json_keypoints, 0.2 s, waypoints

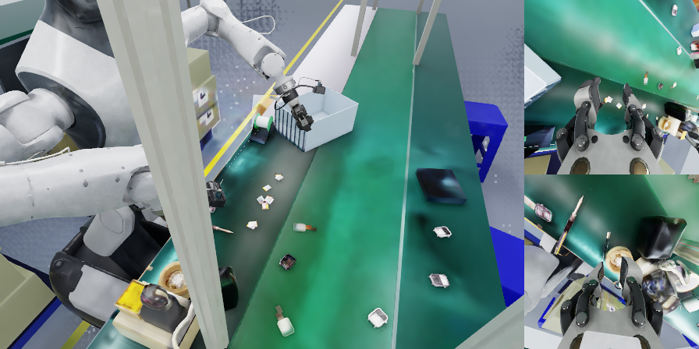R 301 -168 170, 15 18 -97, 70 -71 -3, 28. L 451 387 195, 62 -17 -76, 29 -86 43, 37. Camera 639 -533 803, -27 69 -67, 93 37 0
{"right": {"points": [283.3, -190.2, 286.5, 284.1, -151.0, 170.5, 317.7, -185.4, 169.1]}, "left": {"points": [376.3, 407.6, 286.6, 459.0, 362.3, 207.2, 442.7, 411.2, 182.8]}}

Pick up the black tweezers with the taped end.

{"right": {"points": [290.8, -158.0, 258.0, 284.8, -128.0, 139.6, 317.0, -162.8, 138.7]}, "left": {"points": [375.9, 407.9, 286.4, 459.0, 362.2, 207.3, 442.4, 412.2, 182.4]}}
